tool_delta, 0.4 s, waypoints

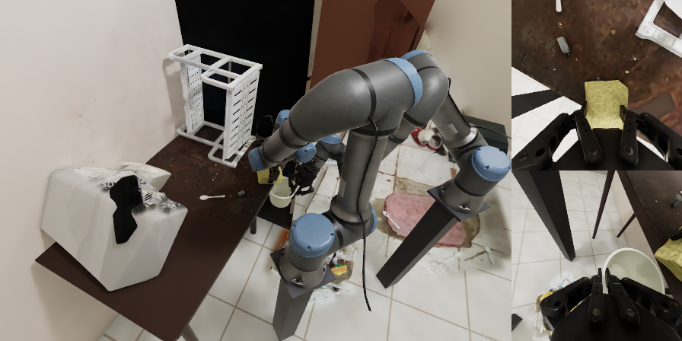R 166 972 747, -47 81 -36, -80 -21 57, 9. L 64 887 791, -17 99 -1, -7 -1 100, 61. Camera 905, 0 73 68, 100 -1 0

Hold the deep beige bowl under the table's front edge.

R500500500500500500491 L500499482500500500460
